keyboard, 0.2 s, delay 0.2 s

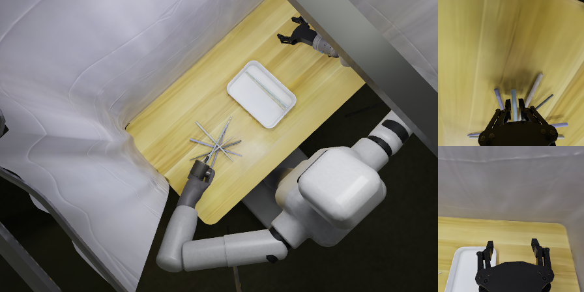R 249 1125 470, -61 58 54, 65 -2 76, 72. L -60 1429 -33, 3 100 5, -88 0 47, 15. Camera 1457, 0 100 4, 100 0 0

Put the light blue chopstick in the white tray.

L> f1 x15
